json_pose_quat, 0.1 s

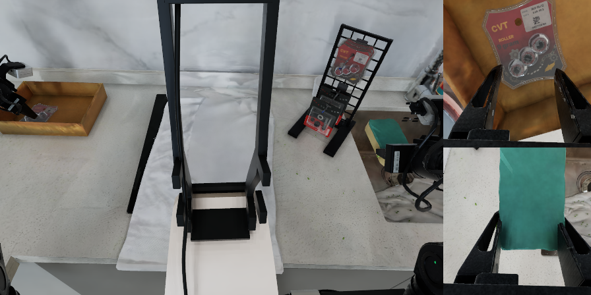R 214 -340 177, 74 -5 -67, -4 -100 3, 46. L 499 526 39, 33 -12 -94, -51 -86 -7, 50. Camera -110 12 579, 65 -4 -76, -4 -100 2
{"right": {"position": [0.214, -0.340, 0.177], "rotation": [0.021, 0.915, -0.013, 0.403], "gripper": 0.046}, "left": {"position": [0.499, 0.526, 0.039], "rotation": [0.013, 0.947, -0.267, 0.180], "gripper": 0.050}}

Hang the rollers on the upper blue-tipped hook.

{"right": {"rotation": [0.020, 0.915, -0.013, 0.404], "gripper": 0.001}, "left": {"position": [0.501, 0.523, 0.034], "rotation": [0.007, 0.945, -0.277, 0.177]}}
